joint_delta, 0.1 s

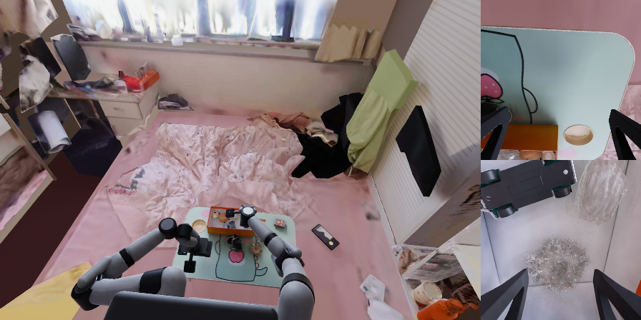R joints -39 3 -47 -64 -46 38 -71, 562 -30 44, 13 1 -99, 99 2 13, 57. L joints -11 76 -14 -141 -27 -48 -87, 315 177 163, 3 1 -100, 0 100 1, 89. Camera -122 -30 1197, 71 4 -71, 7 -100 2

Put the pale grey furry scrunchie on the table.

R496517487473508519489505 L500498498497499504497500
